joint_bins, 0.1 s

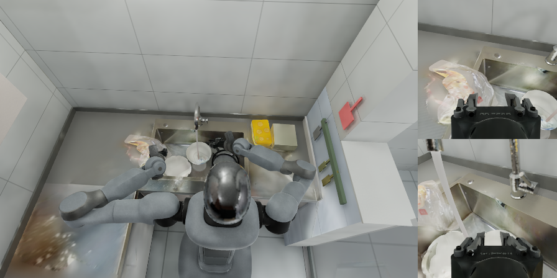R joints -10 57 -53 93 82 -27 11, 545 87 273, 43 66 -61, 69 -68 -25, 29. L joints 0 9 58 -140 -116 10 -58, 411 371 385, 68 18 -71, 26 -97 0, 54. Camera -199 40 1590, 50 3 -86, 5 -100 0

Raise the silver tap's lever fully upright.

135 132 125 121 118 130 122 75 128 128 128 128 128 128 128 137
